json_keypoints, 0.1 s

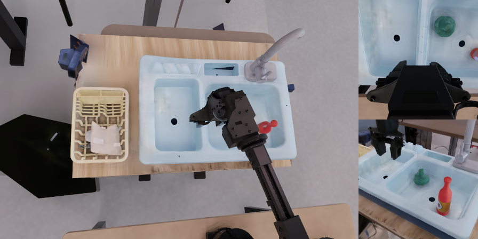R 291 61 123, 2 -2 -100, 2 -100 2, 35. Camera 157 245 725, 22 -19 -96, -8 -98 18
{"arm": {"points": [288.4, 63.3, 243.4, 290.1, 88.2, 122.8, 291.2, 32.9, 124.1]}}

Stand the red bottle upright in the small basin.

{"arm": {"points": [285.0, 20.5, 252.4, 287.1, 46.6, 132.1, 286.3, -9.2, 132.9]}}
